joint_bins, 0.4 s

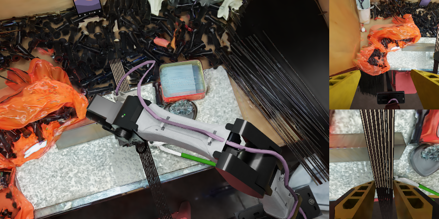R joints 45 118 92 -60 9 48, 309 -26 75, 16 -6 -99, -6 -100 5, 31. L joints 12 77 99 -84 7 11, 276 336 324, 48 -2 -88, -2 -100 1, 94. Camera 51 -7 1048, 29 -10 -95, -34 -94 0

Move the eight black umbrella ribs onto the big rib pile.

103 133 142 121 123 101 66 128 128 128 128 128 128 255
